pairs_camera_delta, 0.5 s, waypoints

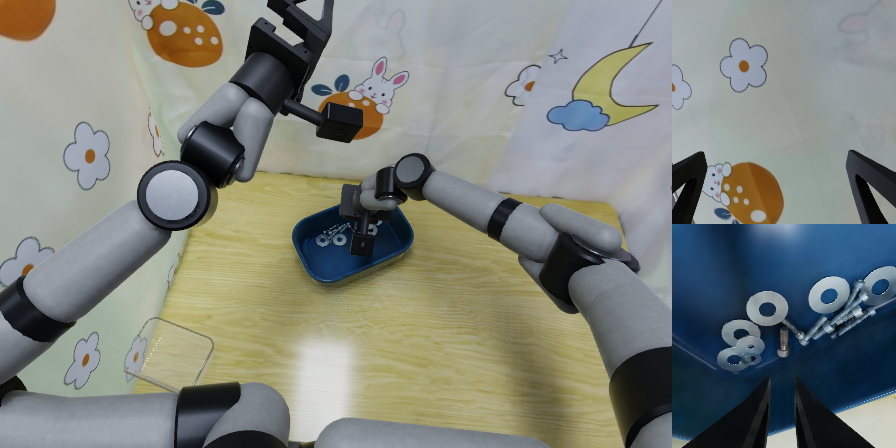R 52 -18 912, -9 28 96, -99 -14 -5, 15. L -27 -228 479, 46 -79 40, -32 27 91, 89. Camera 830, 0 -54 -84

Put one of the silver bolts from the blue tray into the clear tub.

R: position x=-5 y=+14 z=+51 rotation rx=-0.2 ry=+0.1 rz=+1.0 grip=-1 | L: position x=+0 y=+0 z=+0 grip=-1
